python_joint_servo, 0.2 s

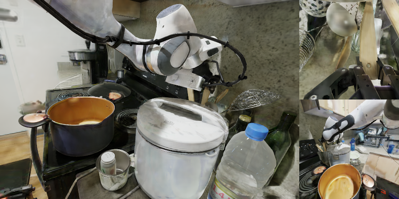R joints -24 32 22 -88 -19 163 -2, 858 -74 272, 72 -2 -70, -7 99 -10, 25. Camera 348 -409 439, 52 76 -39, 84 -53 9
arm.servo_j([-0.417, 0.550, 0.382, -1.528, -0.335, 2.850, -0.033])
arm.gripper.move(0.025)

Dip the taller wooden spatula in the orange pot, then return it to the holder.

arm.servo_j([-0.437, 0.472, 0.396, -1.602, -0.311, 2.884, -0.022])
arm.gripper.move(0.000)
